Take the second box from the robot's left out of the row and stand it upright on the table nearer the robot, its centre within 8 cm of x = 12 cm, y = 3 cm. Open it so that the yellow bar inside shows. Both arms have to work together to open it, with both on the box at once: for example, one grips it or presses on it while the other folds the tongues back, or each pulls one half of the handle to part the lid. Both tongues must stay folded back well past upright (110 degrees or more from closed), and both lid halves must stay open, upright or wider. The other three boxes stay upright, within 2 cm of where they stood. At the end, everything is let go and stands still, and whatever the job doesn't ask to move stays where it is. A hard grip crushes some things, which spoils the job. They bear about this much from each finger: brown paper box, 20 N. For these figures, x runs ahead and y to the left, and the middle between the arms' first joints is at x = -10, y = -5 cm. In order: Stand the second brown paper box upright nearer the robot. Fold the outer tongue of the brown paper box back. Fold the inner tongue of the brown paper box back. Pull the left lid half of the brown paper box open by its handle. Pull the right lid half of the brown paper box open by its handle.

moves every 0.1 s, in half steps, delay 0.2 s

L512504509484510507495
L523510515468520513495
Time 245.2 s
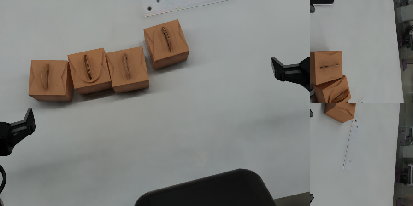C579 R579714323459558570588503548107e601703209 L422715289505561579600500494107e442700173

L540504533454532524500
L547506537442540530500
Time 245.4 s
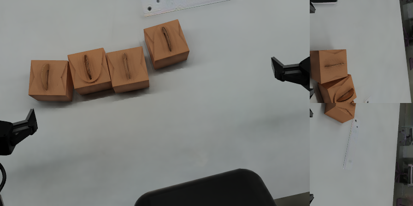C579 R579714323459558570588503548107e601703209 L424718289506568573599502490104e436699177

L525504526455528525500e320354634
L526508520445532535500e342328682
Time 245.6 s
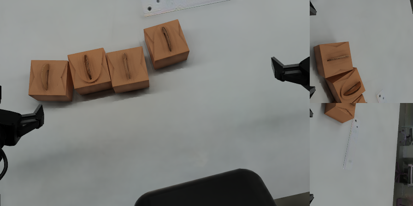C579 R579714323459558570588503548107e601703209 L429719292510576564598505479102e423695186

L528510523432542546500e369298735
L525512526428548556500e413286759
